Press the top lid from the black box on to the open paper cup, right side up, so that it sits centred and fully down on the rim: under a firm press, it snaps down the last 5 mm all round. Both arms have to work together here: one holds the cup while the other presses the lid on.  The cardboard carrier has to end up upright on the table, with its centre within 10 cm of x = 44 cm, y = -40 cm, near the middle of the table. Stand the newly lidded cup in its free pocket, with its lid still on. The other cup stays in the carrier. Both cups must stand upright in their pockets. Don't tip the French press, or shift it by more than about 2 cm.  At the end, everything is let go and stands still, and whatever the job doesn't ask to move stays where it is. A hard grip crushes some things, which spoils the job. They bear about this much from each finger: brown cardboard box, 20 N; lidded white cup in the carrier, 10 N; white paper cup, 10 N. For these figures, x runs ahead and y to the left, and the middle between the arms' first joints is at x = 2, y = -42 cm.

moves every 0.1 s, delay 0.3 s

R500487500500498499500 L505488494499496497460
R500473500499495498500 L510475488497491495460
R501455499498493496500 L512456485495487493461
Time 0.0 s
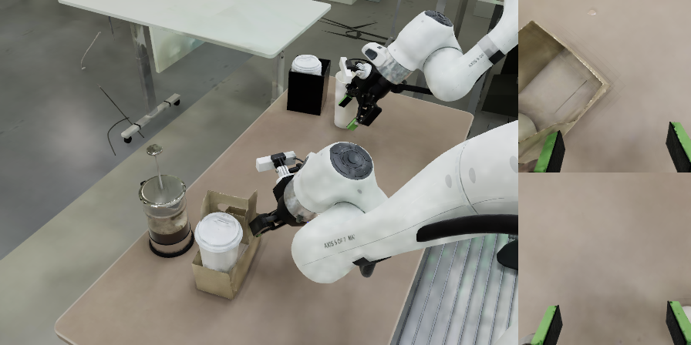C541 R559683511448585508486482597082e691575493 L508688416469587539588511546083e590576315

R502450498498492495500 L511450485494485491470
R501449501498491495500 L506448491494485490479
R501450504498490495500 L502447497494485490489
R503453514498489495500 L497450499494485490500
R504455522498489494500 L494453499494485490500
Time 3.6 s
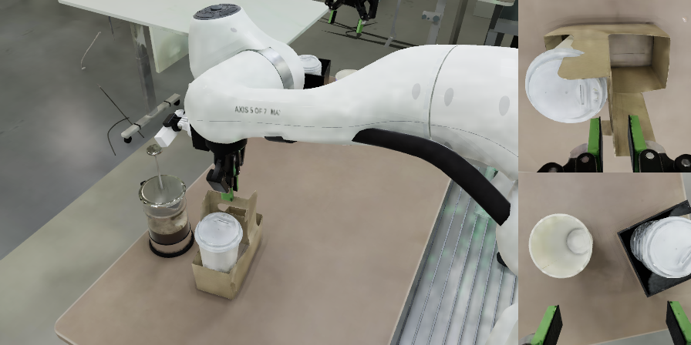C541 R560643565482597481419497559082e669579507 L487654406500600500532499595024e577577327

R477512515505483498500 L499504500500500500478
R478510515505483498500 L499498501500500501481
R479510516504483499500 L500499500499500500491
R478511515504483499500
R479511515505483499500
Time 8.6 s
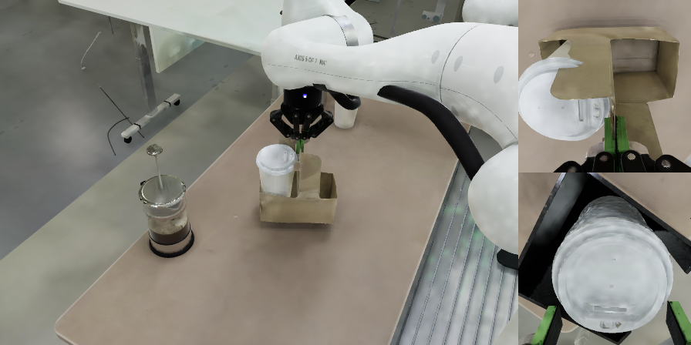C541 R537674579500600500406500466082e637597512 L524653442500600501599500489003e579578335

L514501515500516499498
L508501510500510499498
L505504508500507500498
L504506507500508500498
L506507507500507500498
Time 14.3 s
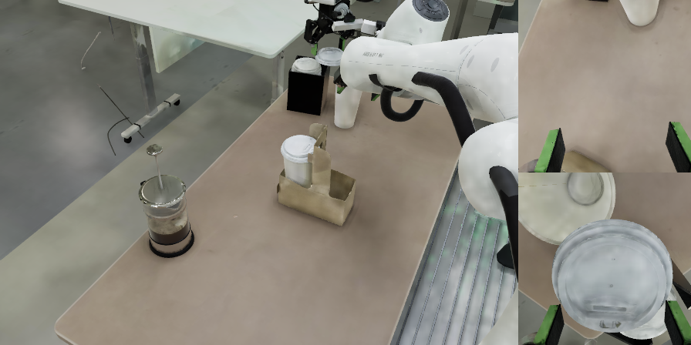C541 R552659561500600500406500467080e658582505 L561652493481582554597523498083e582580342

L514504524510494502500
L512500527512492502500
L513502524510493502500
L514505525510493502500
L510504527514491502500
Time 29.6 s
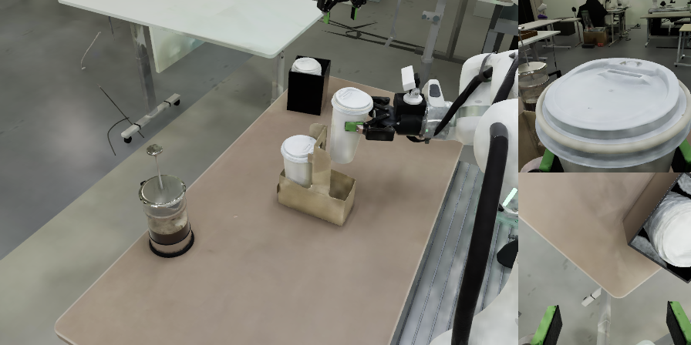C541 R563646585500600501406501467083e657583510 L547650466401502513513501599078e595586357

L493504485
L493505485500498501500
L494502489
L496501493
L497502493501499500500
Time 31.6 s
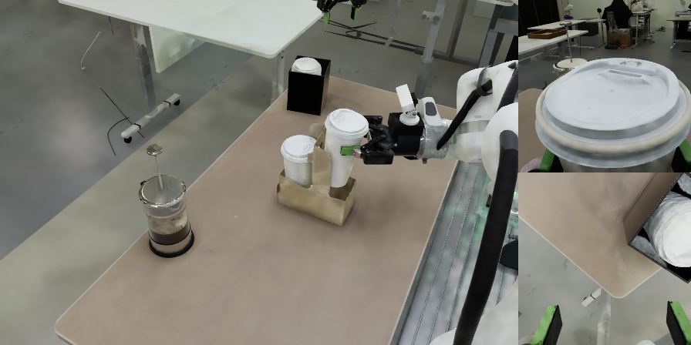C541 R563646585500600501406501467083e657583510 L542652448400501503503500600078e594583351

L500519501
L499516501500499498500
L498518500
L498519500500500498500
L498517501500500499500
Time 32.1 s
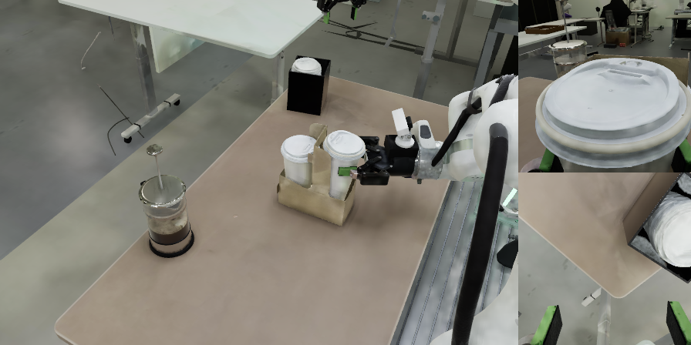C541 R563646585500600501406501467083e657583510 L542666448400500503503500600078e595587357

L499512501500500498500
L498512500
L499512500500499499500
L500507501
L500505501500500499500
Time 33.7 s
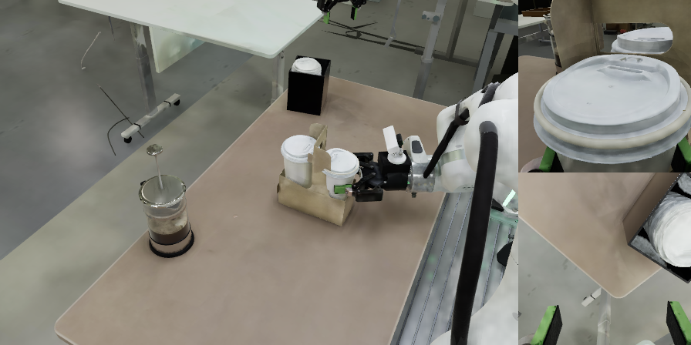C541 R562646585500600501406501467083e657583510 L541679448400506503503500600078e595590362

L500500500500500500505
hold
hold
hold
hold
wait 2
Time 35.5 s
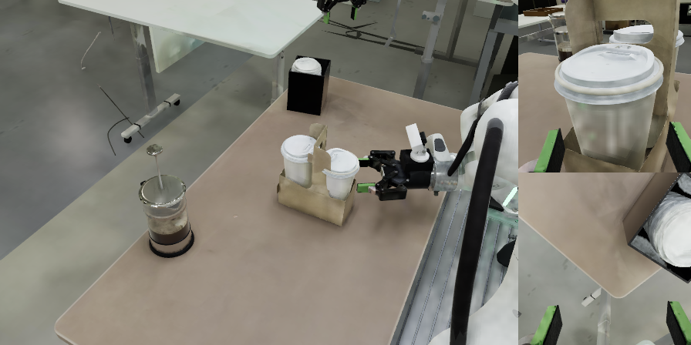C541 R562646585500600501406501467083e657583510 L554677447400506503503500600083e599590362

L526478499
L508492498
L492505499
L496503501
L504497501
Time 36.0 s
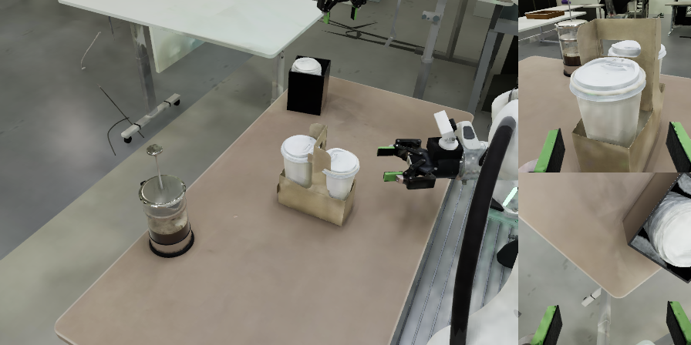C541 R562646585500600501406501467083e657583510 L566669447400506503503500600083e602589360

L502498499
L499499499
hold
hold
hold
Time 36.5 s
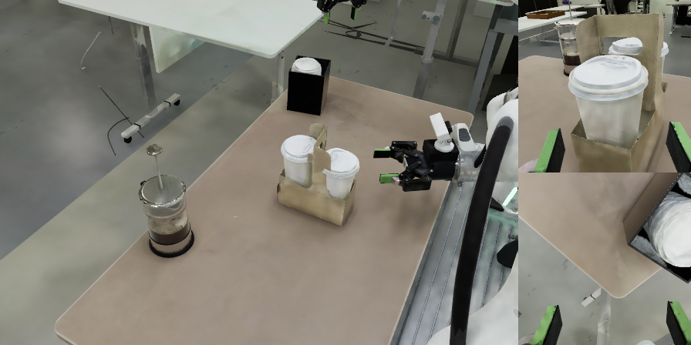C541 R562646585500600501406501467083e657583510 L565671447400506503503500600083e602589360

hold
hold
hold
hold
hold
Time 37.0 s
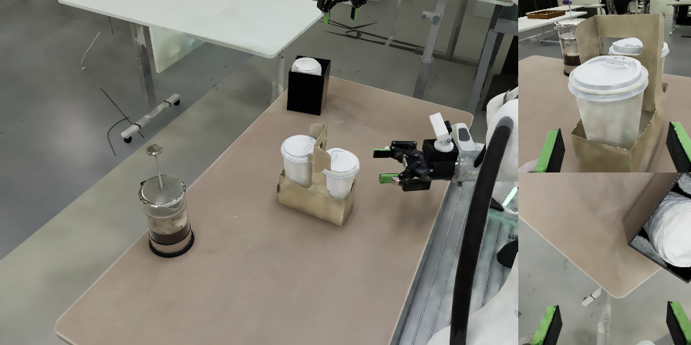C541 R562646585500600501406501467083e657583510 L565670447400506503503500600083e602589360

hold
hold
hold
hold
hold
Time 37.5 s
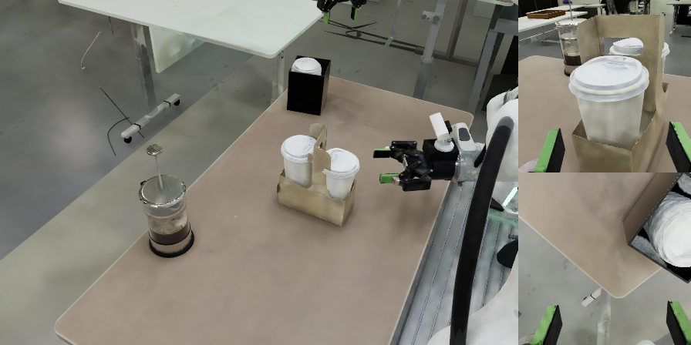C541 R562646585500600501406501467083e657583510 L565670447400506502502500600083e602589360

done
